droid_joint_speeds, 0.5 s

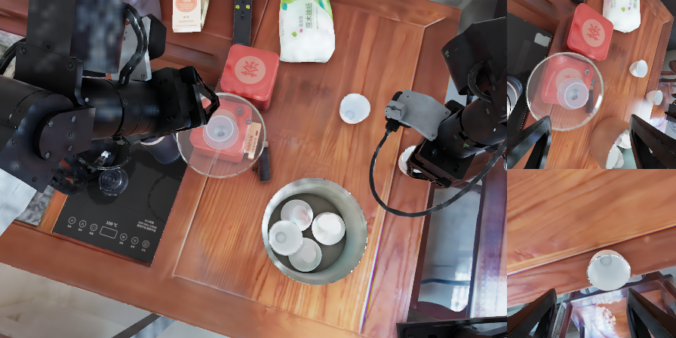R joints 10 100 77 -68 -2 -42, 306 -249 103, -1 3 -100, 79 -61 -3, 62. L joints -22 94 86 -50 16 -32, 366 110 208, 35 -45 -82, -1 -88 48, 71. Camera 173 38 630, 24 -2 -97, -6 -100 1

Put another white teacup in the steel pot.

[-0.05, 0.04, -0.04, 0.07, 0.01, -0.01, 0.37, 0.00, 0.00, 0.00, 0.00, 0.00, 0.00, 0.27]
